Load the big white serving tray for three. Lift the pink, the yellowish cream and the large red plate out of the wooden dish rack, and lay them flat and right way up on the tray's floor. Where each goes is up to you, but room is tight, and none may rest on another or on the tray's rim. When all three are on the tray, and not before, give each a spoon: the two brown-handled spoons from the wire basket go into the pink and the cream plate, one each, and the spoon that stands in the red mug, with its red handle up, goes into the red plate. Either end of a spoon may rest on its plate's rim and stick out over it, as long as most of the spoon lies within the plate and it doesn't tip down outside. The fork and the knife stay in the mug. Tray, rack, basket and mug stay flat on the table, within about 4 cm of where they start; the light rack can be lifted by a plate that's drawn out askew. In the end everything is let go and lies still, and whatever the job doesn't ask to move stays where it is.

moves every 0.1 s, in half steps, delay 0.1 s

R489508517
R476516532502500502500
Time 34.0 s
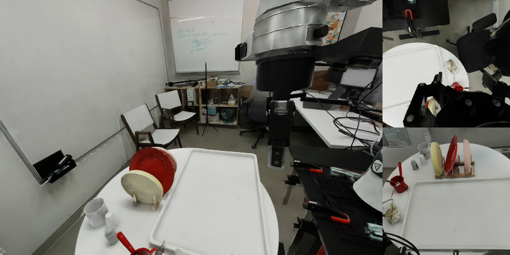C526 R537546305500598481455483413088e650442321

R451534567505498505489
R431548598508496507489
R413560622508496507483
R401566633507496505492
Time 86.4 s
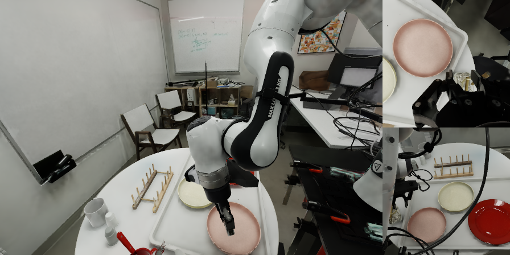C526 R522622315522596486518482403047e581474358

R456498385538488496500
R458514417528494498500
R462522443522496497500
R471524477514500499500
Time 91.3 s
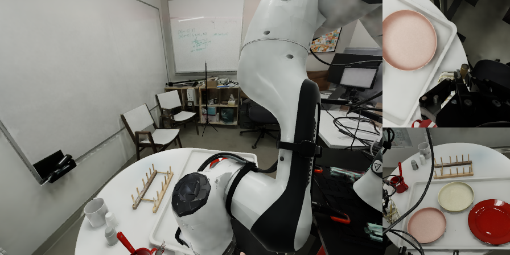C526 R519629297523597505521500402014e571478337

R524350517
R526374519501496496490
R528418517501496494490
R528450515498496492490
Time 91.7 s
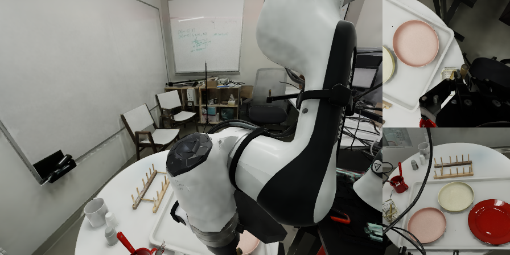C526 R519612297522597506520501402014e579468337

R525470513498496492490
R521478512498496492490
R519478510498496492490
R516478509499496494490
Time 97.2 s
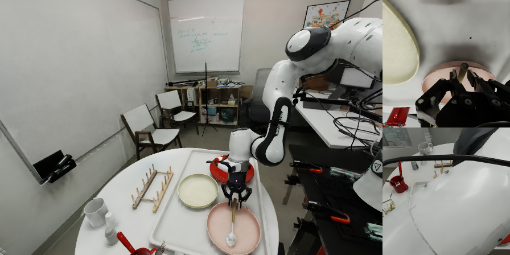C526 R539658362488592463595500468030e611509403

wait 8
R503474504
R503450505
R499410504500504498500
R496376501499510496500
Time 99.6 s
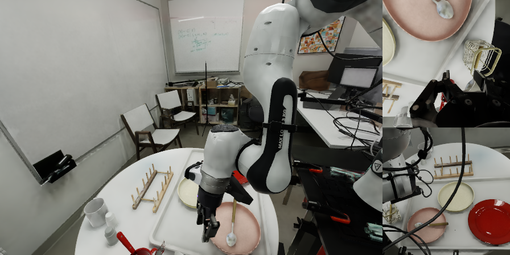C526 R497628317476595481513484402059e574479349

R430486437502564479505
R448494456502552481500
R474506485501532484500
R493514508501520485500
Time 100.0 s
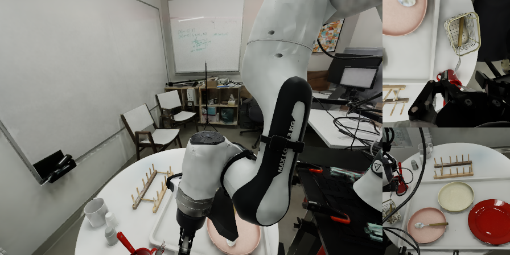C526 R486623305476596488485484402064e571477333

R506518519501510487500
R512522520501506487500
R515522513501504487500
R516520507500504488500
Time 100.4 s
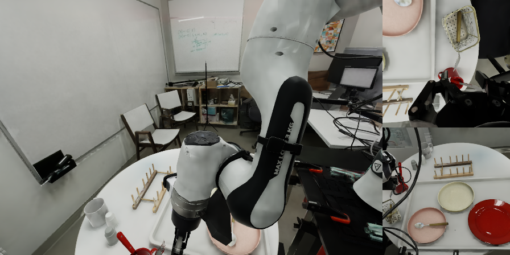C526 R485623307477597489481485403064e571477331

R511516504500502492500
R506514501
R502510500
R500508498
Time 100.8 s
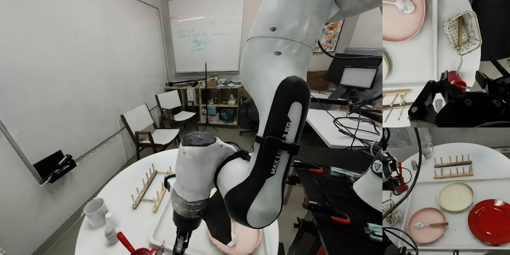C526 R487625308481598489479485403064e571478331

R498504500
hold
hold
hold
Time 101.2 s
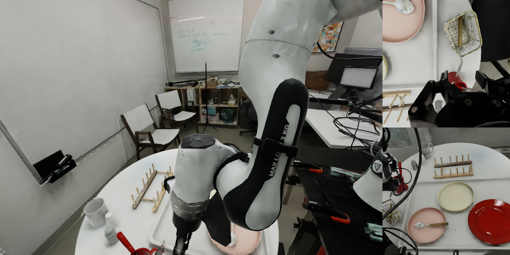C526 R487626308481598489480485403064e570478331

hold
hold
hold
hold
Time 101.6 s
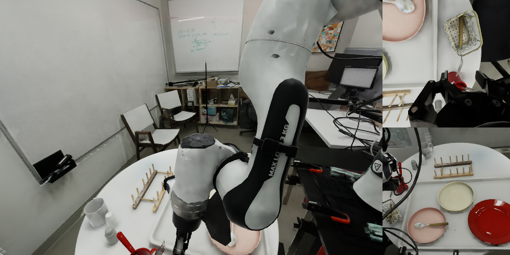C526 R486626308481598489480486403064e570478332

R500504500490506502493
R500508498482512504493
R499520496467520509480
R499530496454528514485
R497542495456526513482
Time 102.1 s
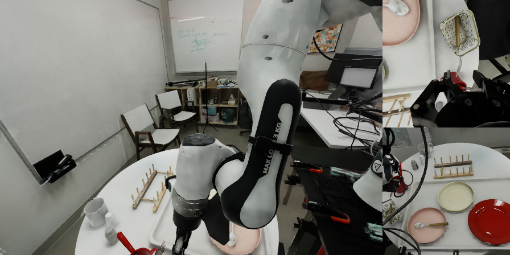C526 R486628307479596481473475407045e569482338

R490550492462524512492
R482548481476516511495
R475542470484510510500
R473522469489506508500
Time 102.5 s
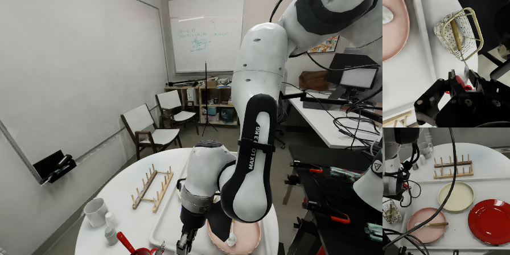C526 R487637308474592470466462414036e567491350

R474506475493504508500
R479494486495502507500
R481488490497502507500
R484488491497502507464
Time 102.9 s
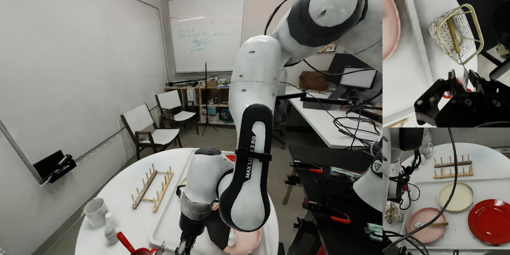C526 R486639306473591469466461415036e566495351

R488490490497502505464
R490492492497502505467
R495496495496502503476
R498498500498502500486
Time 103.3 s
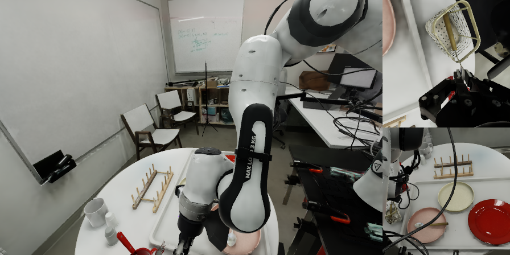C526 R484637305471590468466459415009e565495351

R500500502498502500492
R500500502498502500492
R500500502498502500492
hold
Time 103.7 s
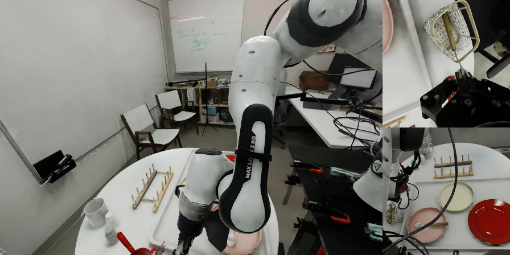C526 R484637305471590468466459416009e565495351

hold
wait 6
R495486503
R487474507
R482446510
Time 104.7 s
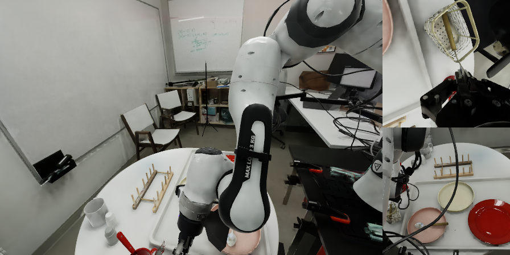C526 R484637305470590467465458416009e566495352

R480422510
R488396509
R499382506503496495492
R511378506503498493492
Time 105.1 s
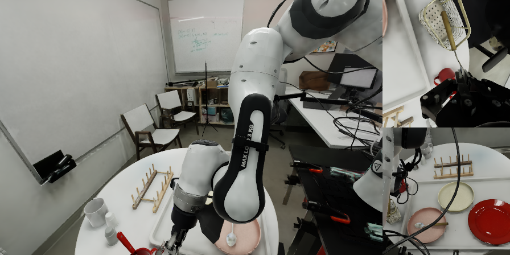C526 R478626306467588467467456417009e569489353

R522378506504498491492
R528400506504500489492
R532420508504500489492
R532448506502502491492
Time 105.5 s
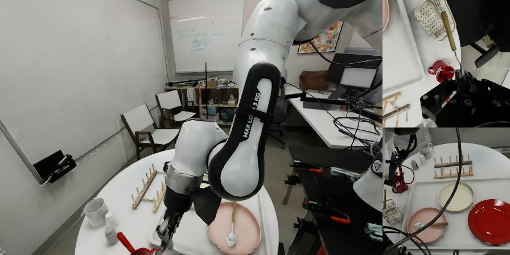C526 R477611306467589467468457416009e574480353

R529470504502502491492
R527486504502502491492
R525490503502502491492
R521490502500502492492
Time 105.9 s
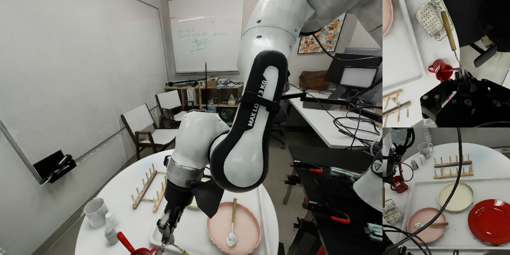C526 R478609306468589467468457416008e576476352

R519488504500502492492
R515486503501502494492
R511488502
R506492501
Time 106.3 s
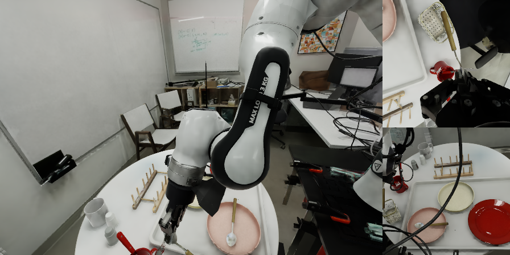C526 R480608307470590467466458416008e577475352

R504498499
hold
R498504498
R496504499
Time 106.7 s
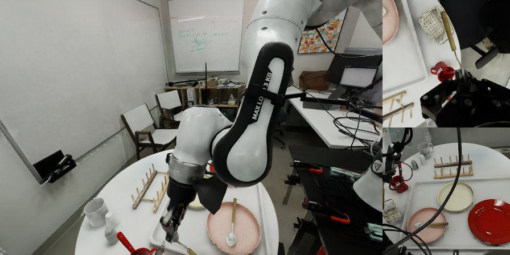C526 R481607306471590468465459416008e578474352

R496502499
R496502499
R496502499
R496502499
R496502499
R496502499
R498514521507494496492
R501524543514488491492
R507548591531476481492
R509564631546466474492
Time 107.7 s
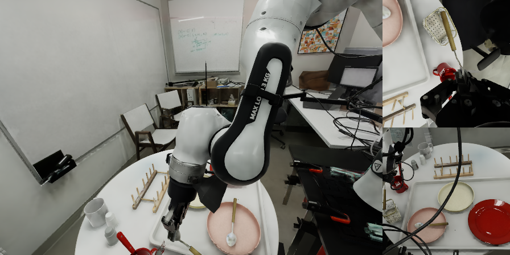C526 R483611311476593470466464413008e577474351

R508574658557458470492
R508576668563454467492
R504580669564452466492
R502588667564450464492
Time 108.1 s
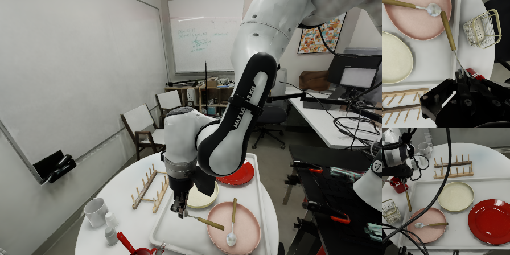C526 R487621336497600495480495402008e573478346

R501596669562448465492
R499600672564448462492
R498602676564448462492
R496600677564448462492
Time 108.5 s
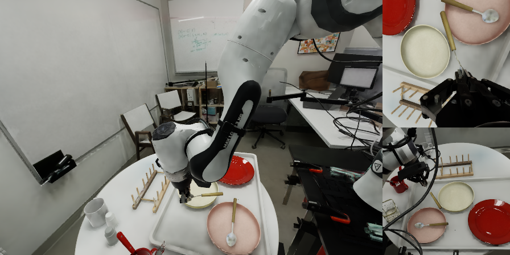C526 R492633362515595526504526403008e566488340

R490602659558452465492
R487602644553454469492
R479602596538466478492
R475600556526474486492
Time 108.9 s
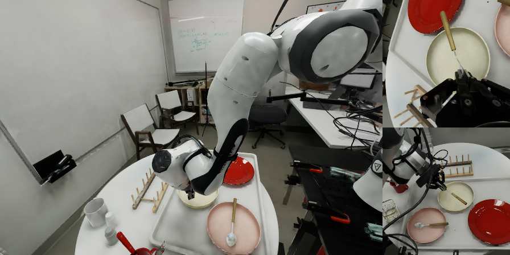C526 R495648383522583551526545415008e560505337

R471582527517482492492
R471562516511484496492
R472534512509486496492
R476516513510488498492
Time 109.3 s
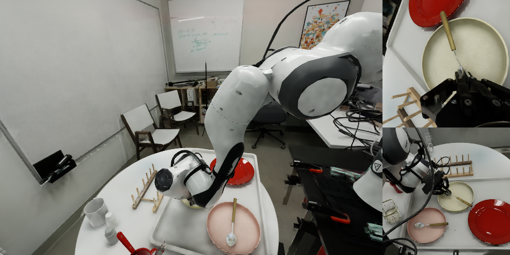C526 R494659385522581554530548417008e558517336

R480504512508488498492
R484502510507488496492
R486502509507490496492
R488502509507490496492
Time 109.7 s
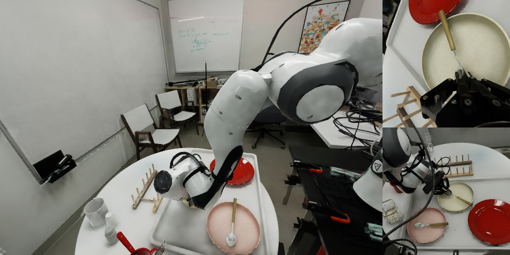C526 R492659386522580555530548418008e557519335

R491504506505490497492
R495504503504494497492
R498502502
hold
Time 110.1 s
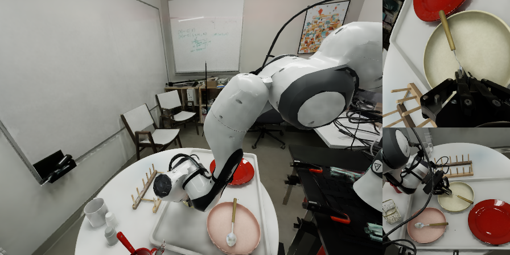C526 R491660386521579558534550420008e557520335

hold
hold
hold
hold
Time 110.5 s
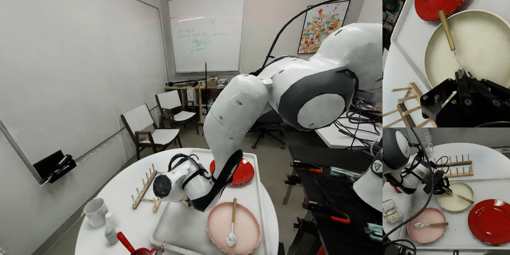C526 R491659387521578559534550421008e557521334

hold
R502500498500500500514
R502500498500500500514
R502500498500500500514
R502500498500500500505
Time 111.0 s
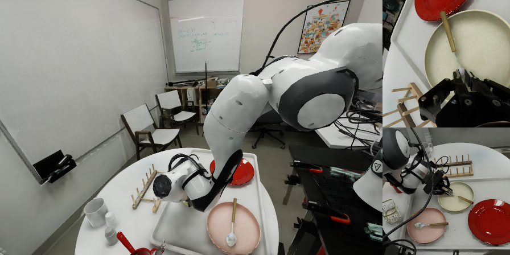C526 R491659387521578559534550421022e557521334

hold
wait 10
R498482492
R497462484
R492438473
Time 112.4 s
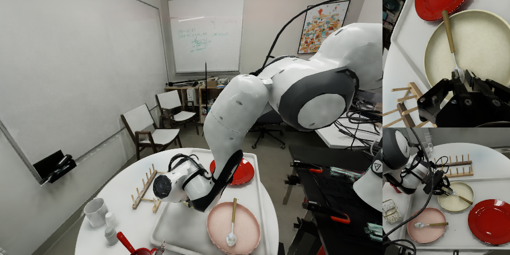C526 R490659386520578559535550421022e557519334

R490418463498502502500
R470410433486514513506
R454408407476526523506
R439416382464540534511
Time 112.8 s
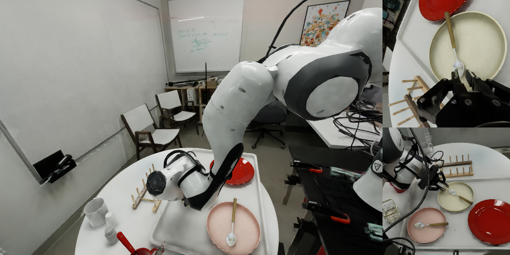C526 R484648378518581556530550418028e558512332

R428426370458548542507
R421434365452552545512
R413442365451554549507
R407444366454552553511
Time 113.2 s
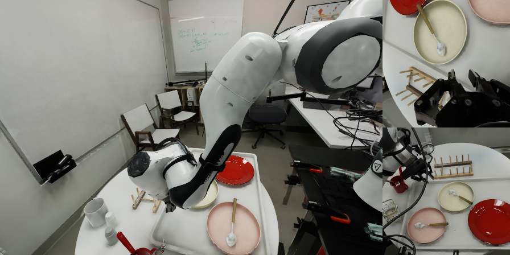C526 R472638357510593535500535406042e559504332

R405444367456552554506
R405444367463548557508
R405442367467544558500
R411442378481536555500
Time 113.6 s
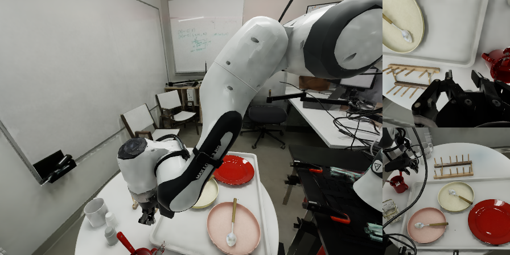C526 R456630335487598516472512405052e560500329

R417444386493530553500
R435452415501522543500
R449460441503516534500
R466474476503512522500
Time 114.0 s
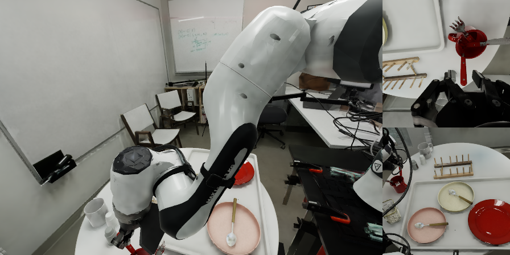C526 R445623316467593517460502409052e561499319

R477484505501508514500
R484490520500506510500
R486492523500504508500
R488494519500502508500
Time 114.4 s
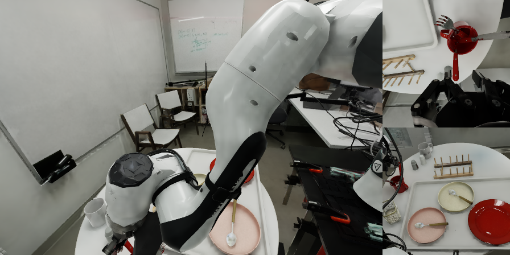C526 R444622316466592518458502409052e561499316

R488496513499502506500
R491498508
R495498503
hold
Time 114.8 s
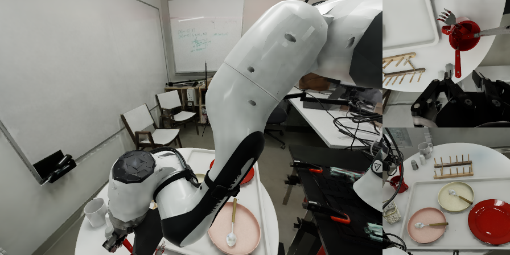C526 R443621318463591518457501410052e561499316

hold
hold
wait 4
R489518506
R480534512
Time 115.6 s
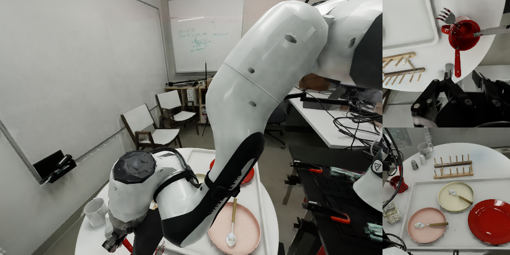C526 R443622318463591518457500410052e561501316

R469556517
R457572519
R455572518
R455566518
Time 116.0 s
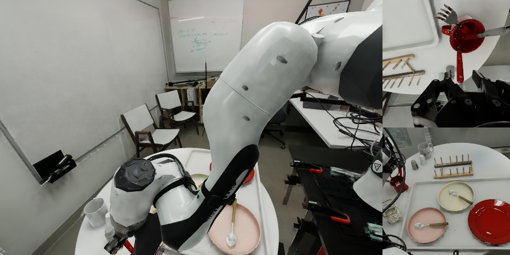C526 R441630320463591519456500410052e559507316

R464544512
R471522508
R478508504
R485500505
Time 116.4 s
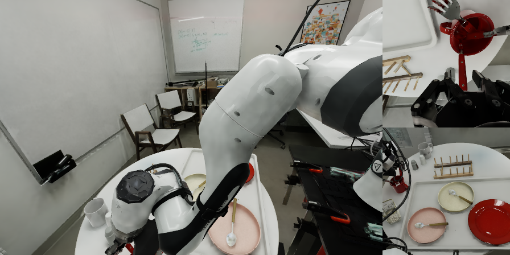C526 R437636321462591519456500410052e558515318

R489498504500496498460
R493500504498498498460
R498502502498498498460
R500504502500498498461
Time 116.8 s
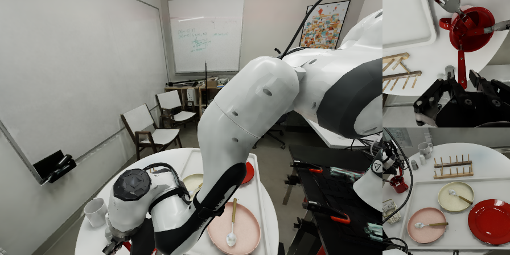C526 R436635321462591518457500410030e558516318

R502504500500500498471
R502502498500500500480
R504502497500500500482
R504502497500500500483
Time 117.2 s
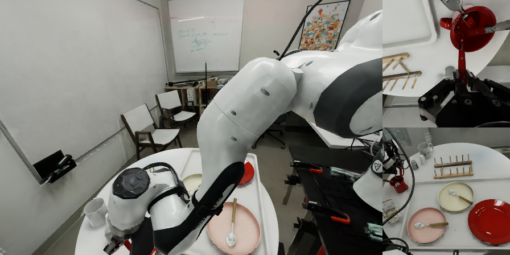C526 R436635321463591518457500410018e558517319

R504502497500500500483
R504502497
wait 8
R494486499
R485472499
R484444501
R482416502
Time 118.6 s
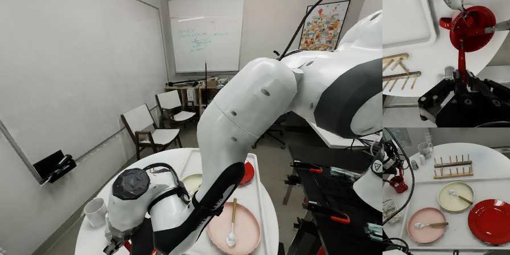C526 R435635321462591517457500410018e558515319

R482380504
R489356504
R497344505
R507344505
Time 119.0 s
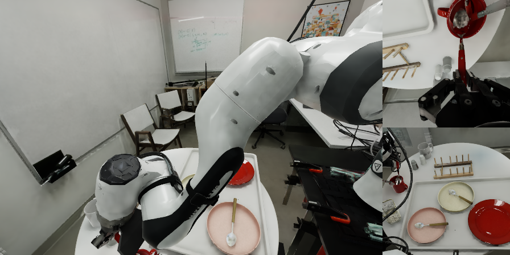C526 R430619321460590518457499410018e559508319

R513370505501500494490
R518396507499500494490
R520436508499500494490
R520464508
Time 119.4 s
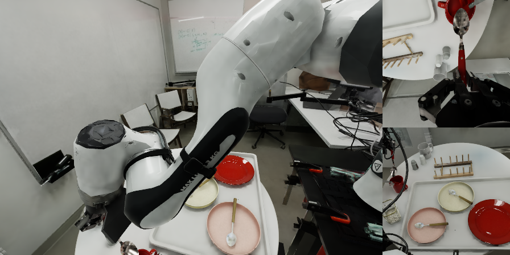C526 R430603320461590518457499410018e561499319

R518480508
R514486509
R512482510
R508480509
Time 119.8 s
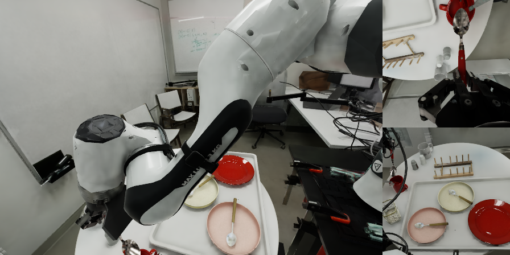C526 R431602321462591518457500410018e562496319

R506482507
R503490504
hold
hold
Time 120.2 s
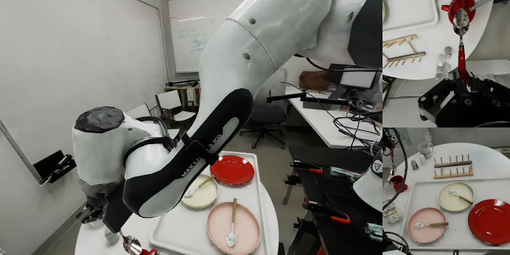C526 R432600322463591518457500410018e563494320

R500506500
R498504500
R496502501
R494500501
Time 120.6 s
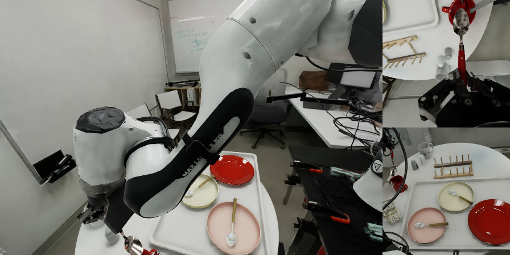C526 R433600322463591518457500410018e563494320

R494500501
R494500501
R494500499
R494500499
R506508517502496500490
R517514533502494498490
R544530573503488493490
R568540600502484491490
R589546624501478487490
